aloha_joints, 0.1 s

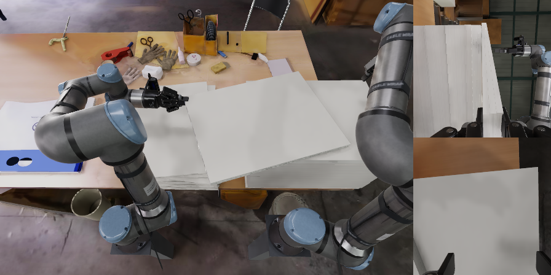R joints -113 -103 -66 -106 101 -21, 482 -616 393, 1 21 -98, -5 -98 -21, 88. L joints -68 -104 -101 -154 26 89, 459 98 316, -7 -100 0, 0 0 100, 22. Camera -153 -11 1030, 52 3 -85, 1 -100 -2
[-1.194, -1.820, -1.760, -2.694, 0.446, 1.555, 0.25, -1.974, -1.796, -1.146, -1.846, 1.770, -0.373, 1.00]

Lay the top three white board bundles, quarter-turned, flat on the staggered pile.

[-1.159, -1.759, -1.837, -2.678, 0.451, 1.556, 0.00, -1.974, -1.796, -1.146, -1.846, 1.770, -0.373, 1.00]
